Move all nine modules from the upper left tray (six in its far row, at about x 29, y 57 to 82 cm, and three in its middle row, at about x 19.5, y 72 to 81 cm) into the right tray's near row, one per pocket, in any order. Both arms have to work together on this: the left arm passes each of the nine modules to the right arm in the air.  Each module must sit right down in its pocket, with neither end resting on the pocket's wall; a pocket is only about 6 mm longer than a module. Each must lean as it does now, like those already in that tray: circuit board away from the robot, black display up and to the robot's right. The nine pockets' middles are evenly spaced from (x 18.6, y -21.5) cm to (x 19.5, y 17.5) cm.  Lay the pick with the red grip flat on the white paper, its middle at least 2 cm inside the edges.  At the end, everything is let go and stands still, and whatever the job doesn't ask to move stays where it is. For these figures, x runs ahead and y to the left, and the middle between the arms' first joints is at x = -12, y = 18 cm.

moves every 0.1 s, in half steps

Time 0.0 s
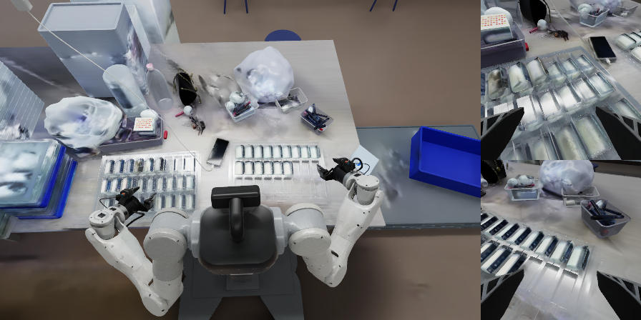C563 R593769383466558574592502540080e573755273 L395771352530561573593498463080e430750252

R494500499 L494500501498498500460
R488500498500498500500 L488500504498498500460
R455500495500490500500 L457502513492492501460e448478492
R426498491498484498500e502490475 L430504519488486500473e422468496
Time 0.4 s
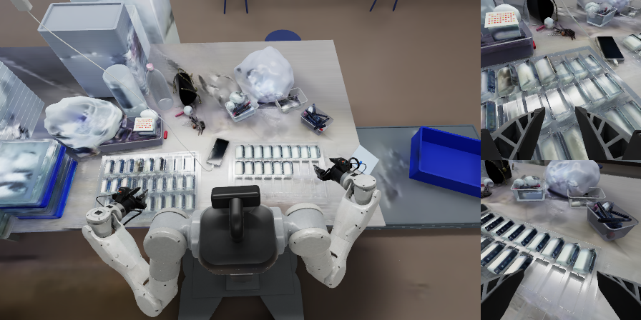C563 R587768383463557573590501544080e573755272 L388770354527563573595497468029e424748252

R395498488498478498500e501488469 L406508522482482501485
R380500484497474496500 L389508529478478499495
R370498483497474496500 L380504534478478499500e399462544
R370496483498476498500 L378504535480478501500e402452547
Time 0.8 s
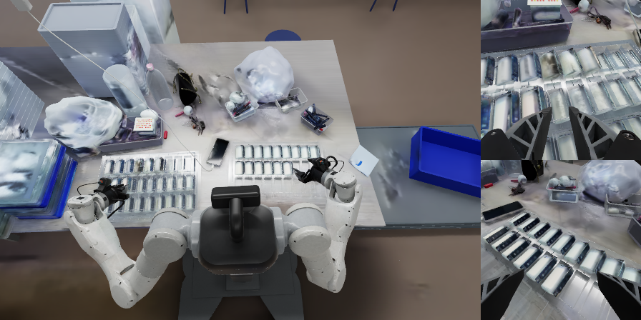C563 R562768380452559565580500559080e572754268 L366772359516574566598492484019e405741259

R370494483498474498500 L379510532478478501500
R370494485498474498500e509498505 L384514534478476499500
R371492487500474498500 L399518529482480501500
R373492487499472496500 L415520525486484500500
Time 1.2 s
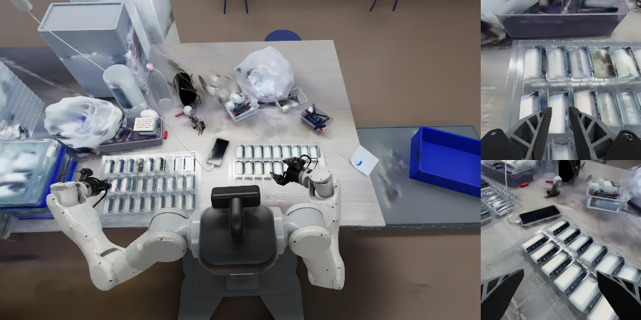C563 R534767377441561553568501573080e573754270 L343775365507583556600491500019e391734271

R373490487499472496500 L448516514490488500500
R375488489501472496500 L473506508496494499500
R373486491502474498500 L490504503
R374486493502474498500
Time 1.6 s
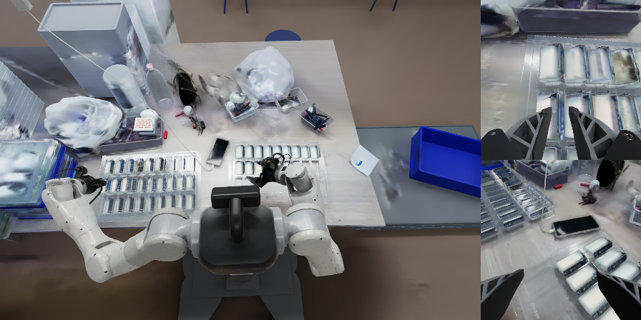C563 R507766373433563540552501585080e573757280 L338777367505584554599491504019e388731276

R374486493502474498500
R376486494502474498500e460522585
R393486498504478499500e451520574
R403484500502482502500
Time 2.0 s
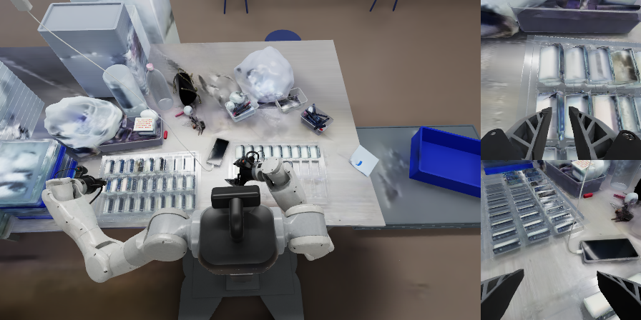C563 R484765371429565528537500593080e567761295 L338777367506584554599491504019e388731276

R434498504500488500500
R453502507500494502500
R471512508
R477514508
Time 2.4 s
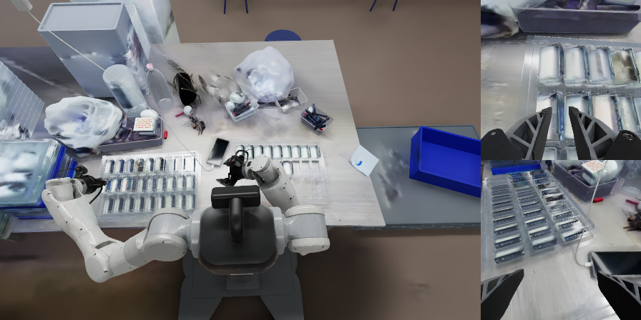C563 R475767372428564525533500594080e560762299 L338777367506584554599491504019e388731276

R484510504e472506490
R490504501e474506488
R494500499 Le495492495
Le495492495
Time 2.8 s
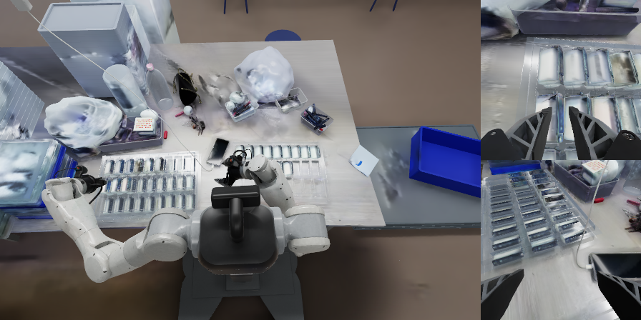C563 R473768372428564525533500594080e557763298 L338777367506584554599491504019e387730275

L499502496
hold
hold
hold
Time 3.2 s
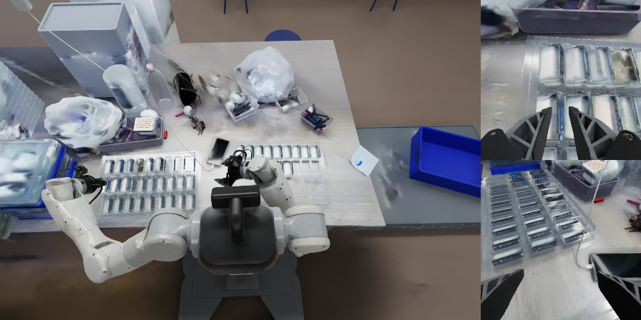C563 R473768372428564525533500594080e556763298 L338777367506584554599491504019e387730275

hold
hold
hold
L500504500
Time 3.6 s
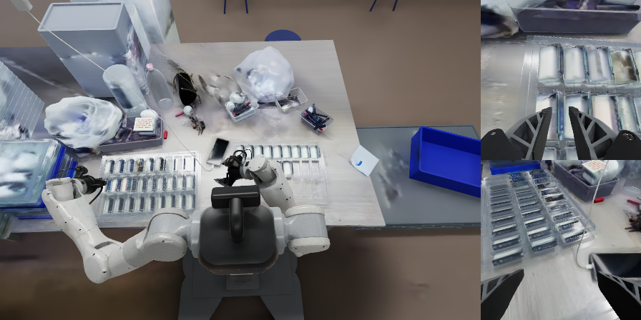C563 R473768372428564525533500594080e556763298 L338777367505584554599491504019e387730275

L500508500
L502524500
L504538499
L506546499
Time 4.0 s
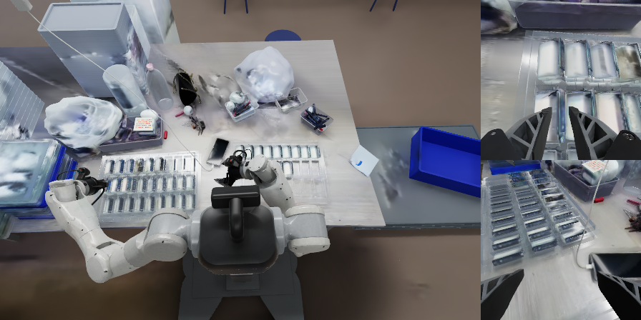C563 R473768372428564525533500594080e556763298 L338782367505584554600491504019e388732275

L506548499
L506540497
L504530497
L502520500
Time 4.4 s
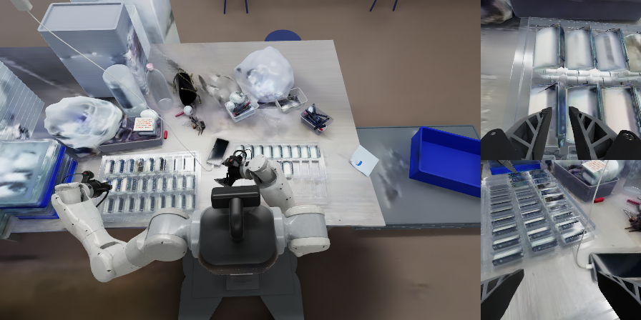C563 R473768372428564525533500594080e556763298 L339789367505584554600491504019e390734276

L502518500
L502512500
L502510500
L504508497498498500481
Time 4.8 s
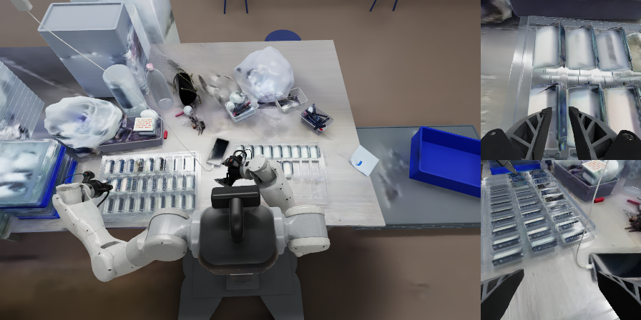C563 R473768372428564525533500594080e556763298 L339789367505584554600492504013e390735276

L504508497498498500481
L506510497498500498493
L503510495500500498494
L503510495500500498494
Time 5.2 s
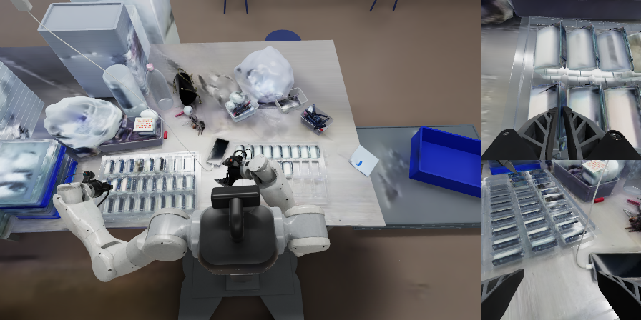C563 R473768372428564525533500594080e556763298 L339789367504584554600492505006e390735276

L505510495498500498494
L504506499
L503504506
L503500508
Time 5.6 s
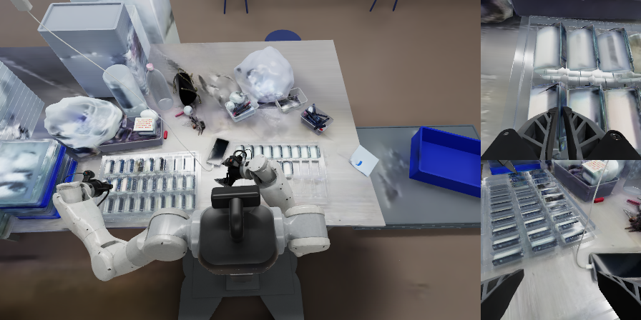C563 R473768372428564525533500594080e556763298 L339789368504585553599491505006e390735277

L501496510
L503492508
L503488506
L503484504
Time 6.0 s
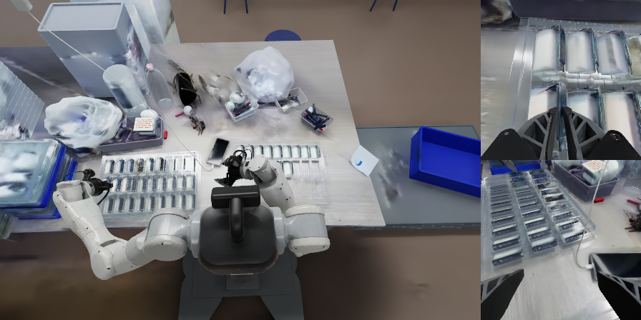C563 R473768372428564525533500594080e556763298 L339788368505585553599491505006e390734277

L500480502
L498482502
L498484502
L498476502
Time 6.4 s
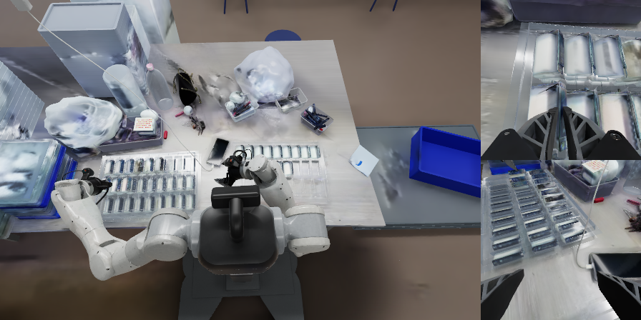C563 R473768372428564525533500594080e556763298 L339786368505585553599491505006e389733277

L498466502
L505454503
L513450504
L543460506502506502495
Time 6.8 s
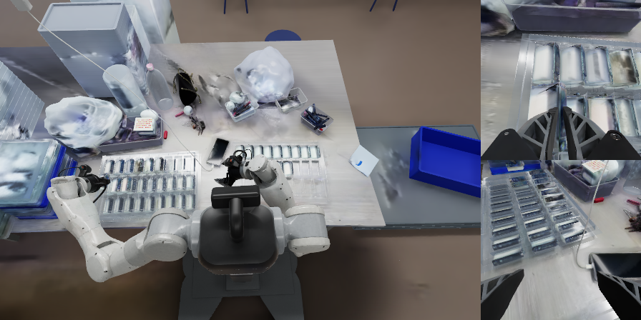C563 R473768372428564525533500594080e556763298 L342778369505585553599491505006e388732275

L572474505502508502495
L602488503502510500495
L618492504500512500495e488442431
L628494505500512500495e467400426
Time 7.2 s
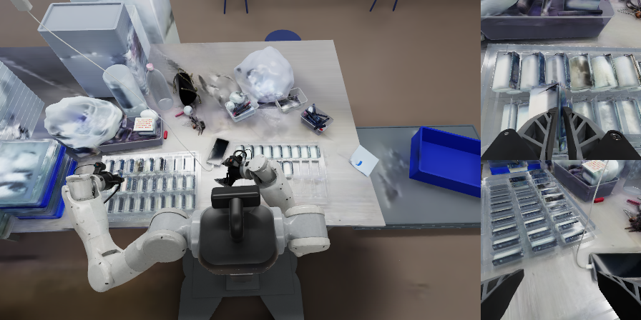C563 R473768372428564525533500594080e556763298 L360774371509583555600491499006e390731267

L645502498494514503494e466402438
L669506495494516501495e479424457
L671506492494518501495e486450476
L647502496496516501494
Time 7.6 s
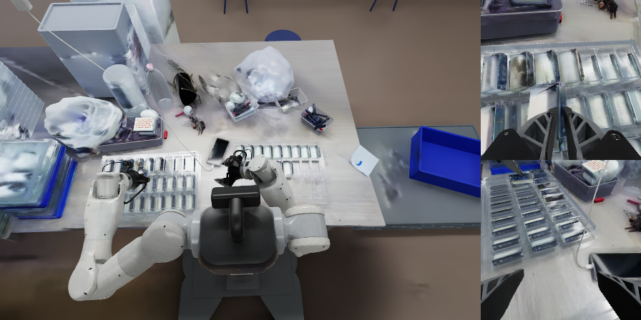C563 R473768372428564525533500594080e556763298 L389774371512584552599491491006e386718260

L634496504498514500494
L635492508500514500495e487496522
L634492506502514500495
L634492506502514500494
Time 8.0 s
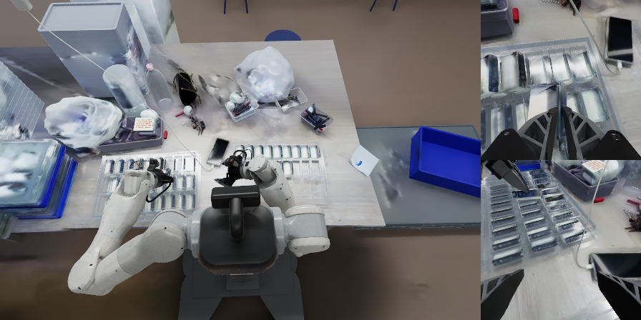C563 R473768372428564525533500594080e556763298 L416774371516585550598491483006e384717266

L635490508502514500495e466472570
L635490510502516500494e447430603
L632496502500516502494
L628494503500514502494
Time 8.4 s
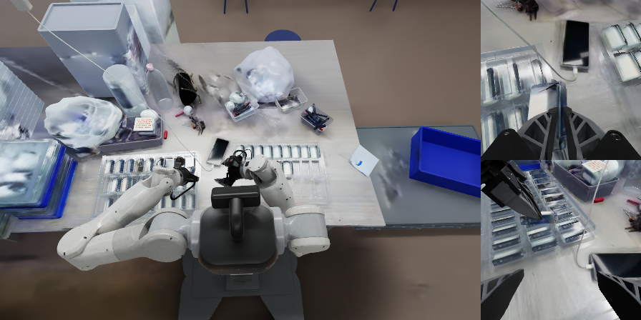C563 R473768372428564525533500594080e556763298 L441774372521585549596491475006e378711284

L628492505501512504494e547632586
L644482513504516497494e566646587
L636476516505518495494e564604589
L576484511506508497495
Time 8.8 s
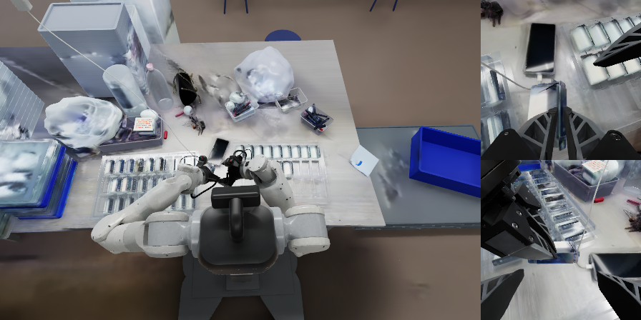C563 R473768372428564525533500594080e556763298 L464772373524585547594491468006e387731298

L531492507
L511496504e496490517
L504496501e492484513
L496498503
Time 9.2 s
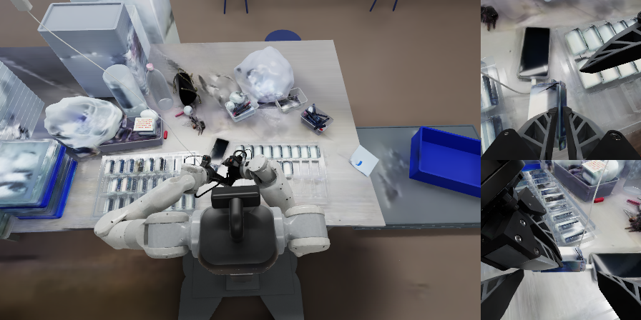C563 R473768372428564525533500594080e556763298 L466772374524584548594491467006e388731302

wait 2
R498502500
R494506501
R486514502498498502500 Le489480510
R480518503496496503500 Le488476512
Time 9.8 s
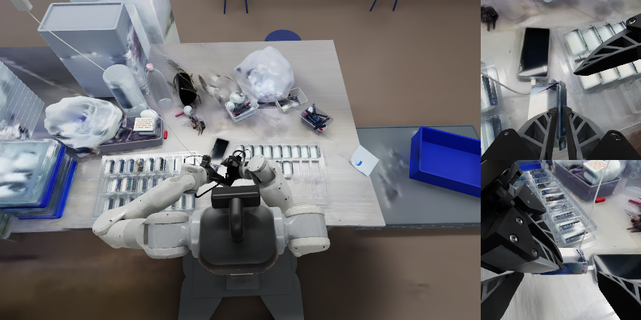C563 R472770373427564524532501595080e555763298 L466772374524584548594491468006e387730302

R484514502
R488508502e477504495
R490506501e477504493
R490506500 Le490480512
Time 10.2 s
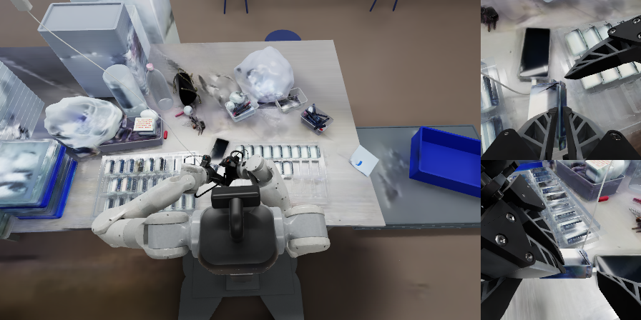C563 R469772373427564523531502595080e552764297 L467772374524584548594491468006e386729303

R490506501 Le490478512
R488508504
R488508502
R490506503
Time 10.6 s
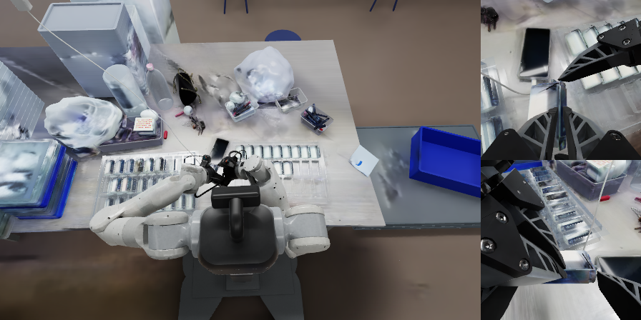C563 R468774374427564523532502595080e550764297 L466772374524584548594492467006e385727304

R494504501e481502495
R496502501e481502495
R496500499498500502460 Le493486507
R498500500498500500460 Le495488507
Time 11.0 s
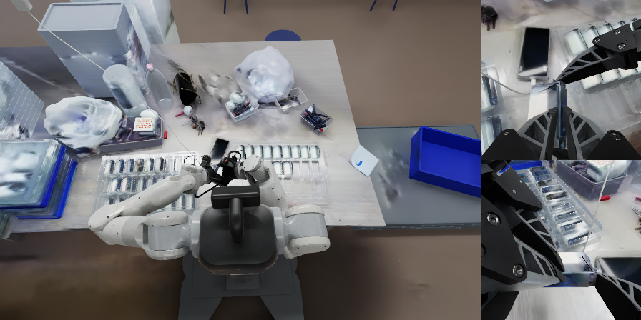C563 R467774374427564523532502595072e548764296 L467772374524584548594491468006e385726304

R498500498498500500460
R498500498500500500460
R498500500500500500460
L500500502500502500514
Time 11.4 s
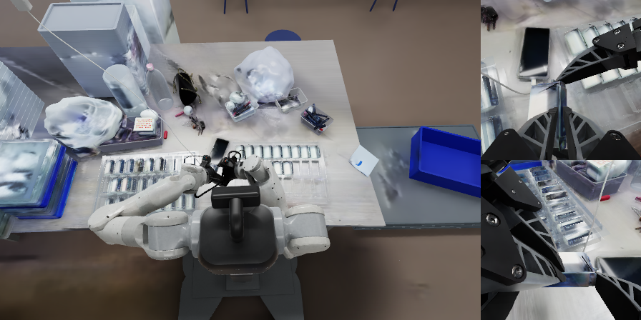C563 R467774374427564523532503595072e548764296 L467772374525584548594491467007e384725305

L500500500500502500506
hold
hold
hold
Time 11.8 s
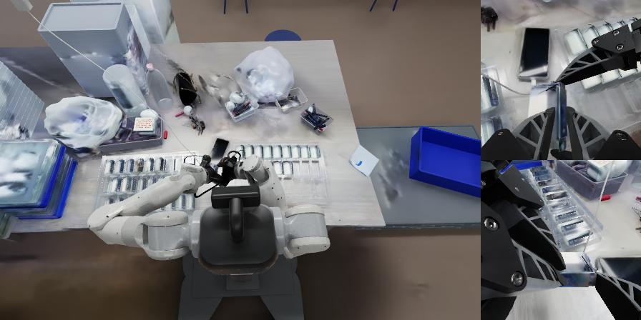C563 R467774374427564523532503595072e548764296 L466772374525584548594491467012e384725305

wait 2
L498494500
L496488503
R508500499 L487478506
R514502498 L477472508500498500500
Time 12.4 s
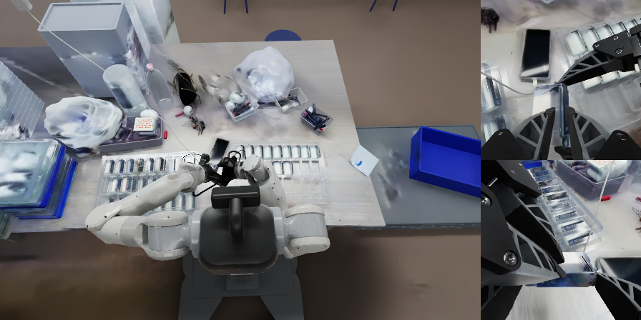C563 R467774374426564523532503595072e549764296 L465769374525585547594491467012e383721304

R548506499500496500490 L447484512500494500507
R576510497500494498490 L425498513502494500507
R611518499501494496490 L391510514500490502500
R626520493501492496490 L373514513499488504500
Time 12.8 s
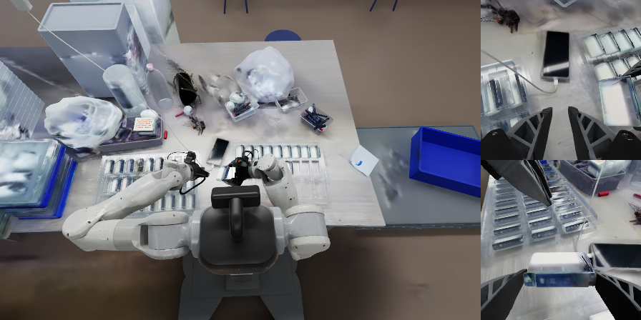C563 R484775373425563519526503596072e558763294 L449768377524584549595490471018e376705295

R639526495501494494490 L359516517499486504500
R639524493499492494490e608466478 L361516515499486504500
R639524493499492494490e612456481 L359516515499486504500
R649528496500494490490 L363518515498488502500
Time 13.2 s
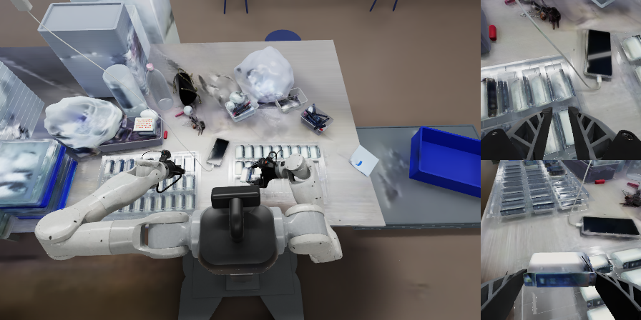C563 R511778373425564515520501598072e576757290 L422771380520584551597490479018e375682287

R642526491499494492490 L361518515498486502500
R638524491499492494490e580448484 L360516513498486502500
R639524493499492494490e583440489 L363514515498486502500e507472503
R647526494499492492490 L363514515500486502500e503486510
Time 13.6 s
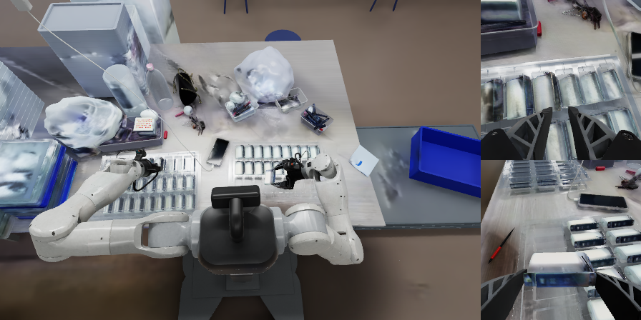C563 R538782371425565510514500599072e590747287 L395773384515584552599490487018e376675286

R641522493497492494490 L363516515500488502500
R639518495499494494490e557442505 L362516513498486502500
R637516497501494494490e571424512 L365516514498486502500
R645518494499494492490 L367514518500488500500
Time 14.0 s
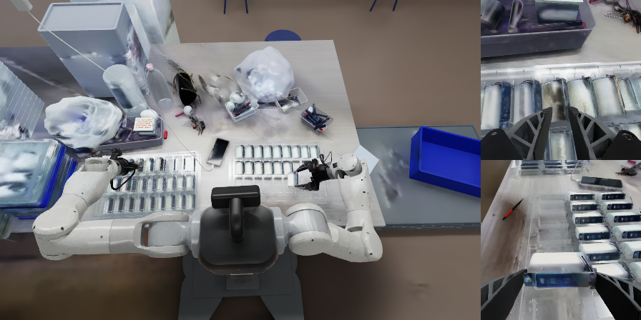C563 R565785370425566506508499600072e601736289 L367776387510585552599491495018e375680288

R642524493497492494490 L369520518500486500500
R639524497499492494490e554410548 L369524518500486500500
R628522501499496492490 L389526515502488500500
R612516505501498492490 L405524516504488499500
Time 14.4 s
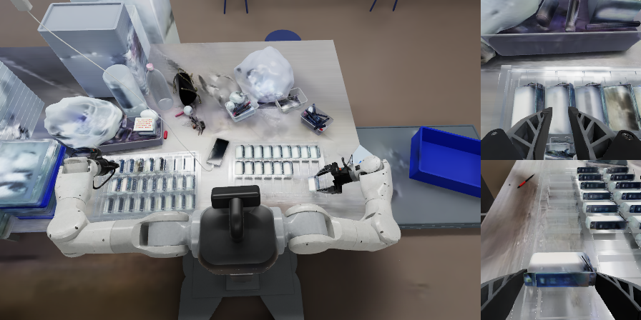C563 R589792367426567500502501600072e610723297 L343781389506585552600492502018e374696291

R568506510503498495490 L443516513502492498500
R541494514503500495490 L474504512504494497500
R516492512 L489498508
R509496505
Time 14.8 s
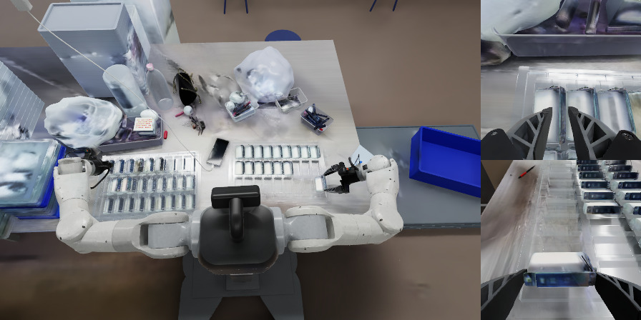C563 R596793368427568501501500600072e611718302 L337783390504585553600492505018e375704294

R505496503
hold
hold
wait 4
R500502500 L502504500
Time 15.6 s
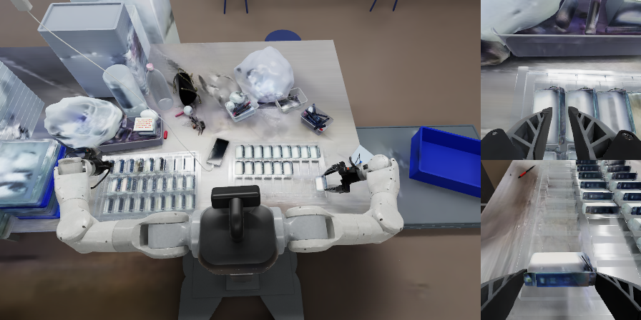C563 R596793369427569501501500600072e611718302 L337783391505584554600491505018e375704294

R500504500 L502506500
R502510498 L502518498
R502516498e503490508 L503528495
R500524498e500492512 L503530495
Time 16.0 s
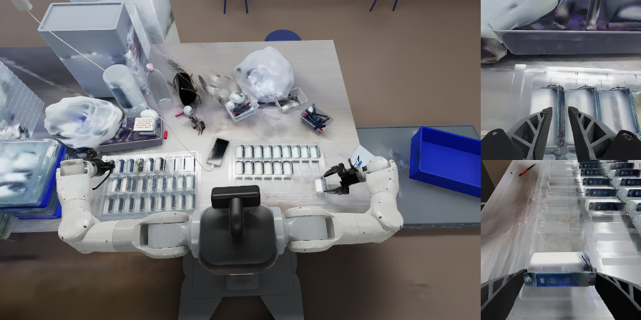C563 R596796368427568500501501600072e611718303 L338786391505584554600491505018e376705294

R507520505 L501526496
R501518508 L500520498
R494520503 L500516498
R494514501 L500510500
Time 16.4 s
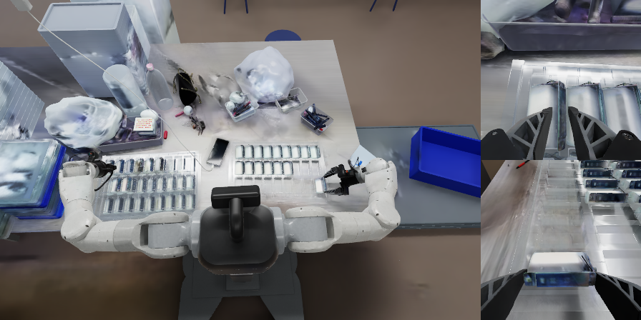C563 R597799368427569501501500600072e610719305 L338789391505584554600492505018e376707295

R494508501e503488506 L502510498
R496504501500498500514e505486505 L503508495498500498482
R503496504502498498508 L505508495498500498482
R500498502502500498506 L505510495498500498493
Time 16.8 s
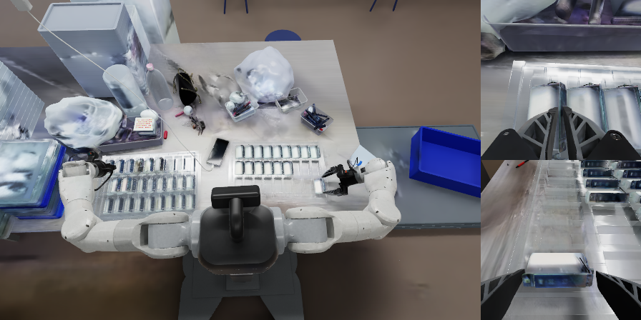C563 R596800369427569501501499600078e611718306 L337789391505584554599491505006e376708295

L503510495498500500494
R501502496 L503510495498500500495
L505510495498500498495
R500498500 L504506499
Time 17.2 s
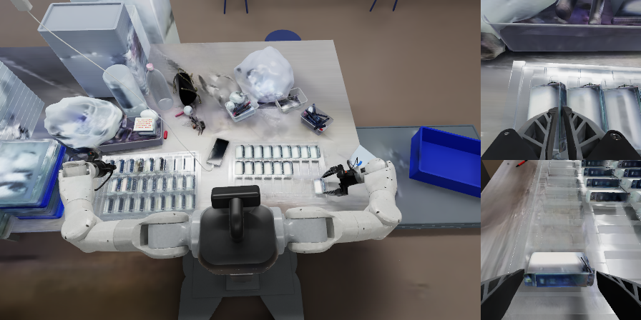C563 R597800368428569501501500600078e611717306 L337789391505584554599491505006e376708295

R502496500 L503504504
R508488501 L503500506
R512482500 L503496510
R513476504 L503492508
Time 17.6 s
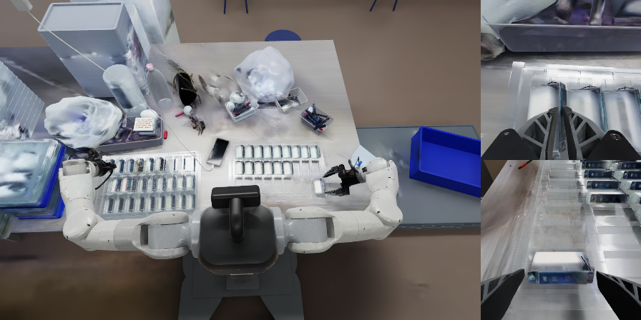C563 R598798368428569500501500600078e611716305 L338789392505585553599491505006e377709296

R513476504 L503488504
R507470503 L500484502
R503466504e512464498 L500482500
R496468501e512460496 L498482502
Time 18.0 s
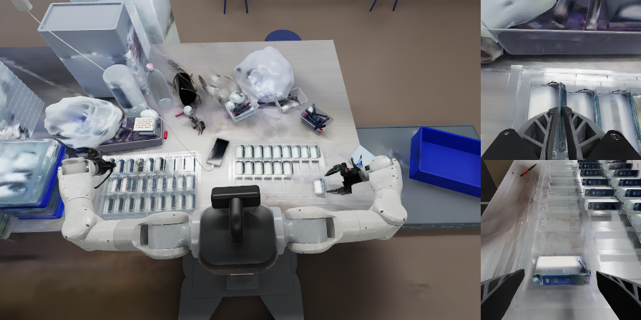C563 R598793368427569500501501600078e613712304 L338787392506584553599490505006e376708296

R495466505 L496484501
R462472506502504500500 L496476501
R433480500500506502500 L496464501
R405480490498504500500 L502454500
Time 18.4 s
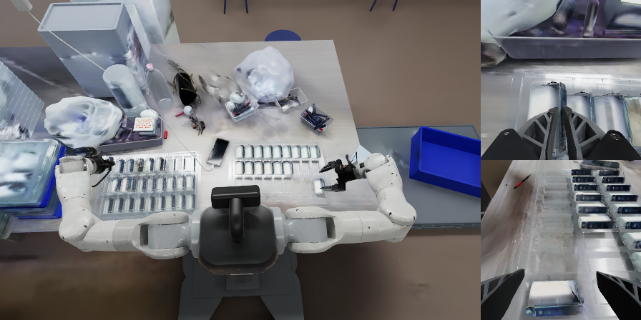C563 R588787370427568504505499600078e615703301 L339782392506584553599490505006e376704295

R392478492498506500500 L508450499
R381474492498506502500 L539462492500504502495
R379476492498508502500 L569476488500508502495
R378474494500506502500 L604494476496512503495
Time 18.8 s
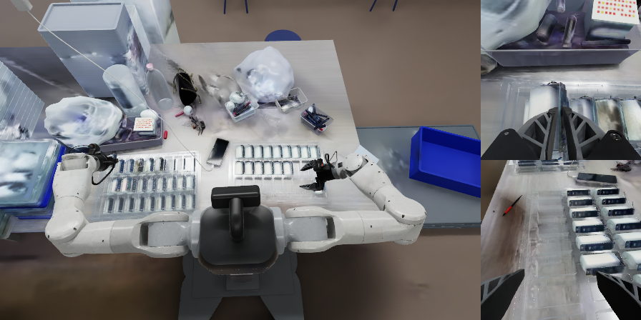C563 R564782370427568509512500599078e616695299 L349774392507583555599490503006e374691290

R376474494500506502500 L621502474494512503495
R374472497500508502500 L631504472494514501495
R372468499500506502500 L634498476498514500495e512430498
R370468499503506504500 L632494478500514500495e512442500
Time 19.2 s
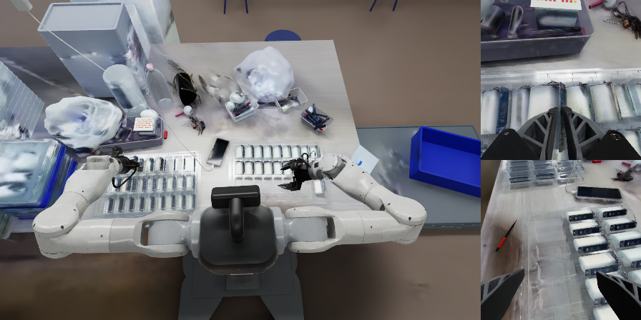C563 R539778370428568513519500598078e616696299 L375774388510584553599491494006e376677289

R367468502503506506500 L634498474498514500495
R366468500503506506500 L634496478498512500495
R363464504503506508500 L632492480500512500495
R361464501503506508500e464618530 L635490482500514498495
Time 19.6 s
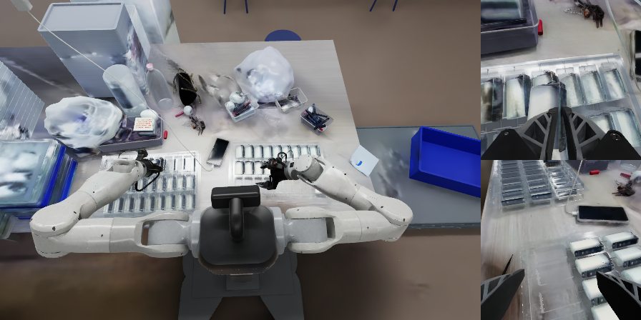C563 R515773371429568519525500597078e613711304 L402774383514585551599492486006e376675289

R359462503503506508500e447632534 L637492481500514498495
R355464494501506510500 L637492483502512498495
R356460497503506510500 L639492481502512498495
R375462501503504510500 L639492481500514498495
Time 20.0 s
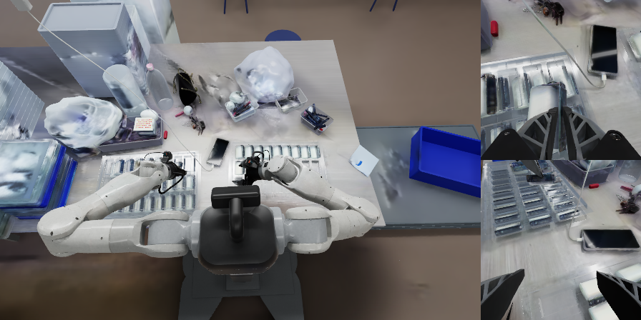C563 R490769371429567524532500595078e600733312 L429773379517585550597493478006e375688291

R391466500503504510500 L639492483499514496495
R424484503501502506500 L639490485501512496495
R444496502 L639488485503512495495
R469508511e482502527 L621488486503512495495
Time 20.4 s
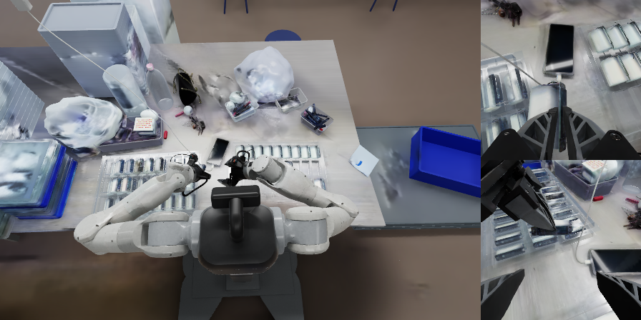C563 R476768371428564524533501595078e589743318 L455773375522585548595492471006e381720296

R477510508e491494524 L601490489501510496495
R489506510 L562494493500506498495
R493502505 L534494497
R494498503 L508498501
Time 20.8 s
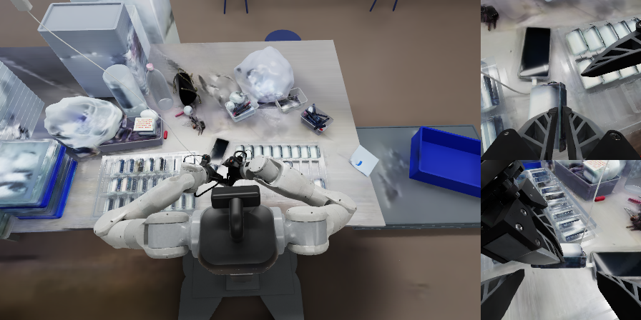C563 R473769372428564524533501595078e588742321 L466772374524585547594491468006e387731302

Re503492508 L502498500e493488505
Re505492507 Le490486503
R503498504
hold
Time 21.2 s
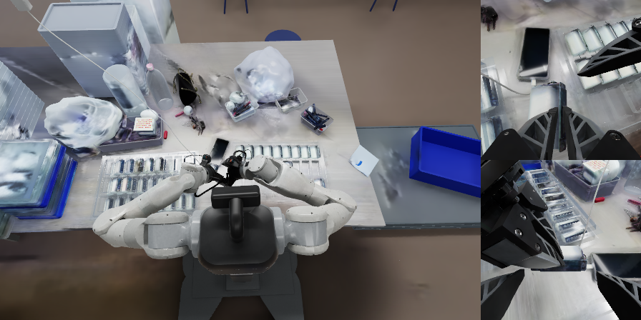C563 R473769373427564525533500595078e588742322 L467772374524585547594491467006e387730303

hold
hold
hold
hold
R498502500
